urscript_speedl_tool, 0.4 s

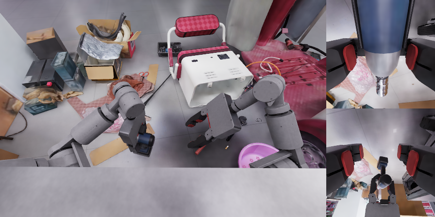R 157 731 328, -45 89 0, 0 0 -100, 106. L -132 799 316, 0 100 0, -30 0 -95, 18. Base. Camera 1067, 0 82 57, 100 0 0

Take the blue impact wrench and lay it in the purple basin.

speedl(in_tool([0.000, 0.001, 0.000, 0.00, 0.00, 0.00]), a=5) # right
rq_move(0) # right
speedl(in_tool([0.006, -0.012, -0.023, 0.01, 0.05, -0.98]), a=5) # left
rq_move(234) # left
set_base([0.000, 0.000, 0.000])
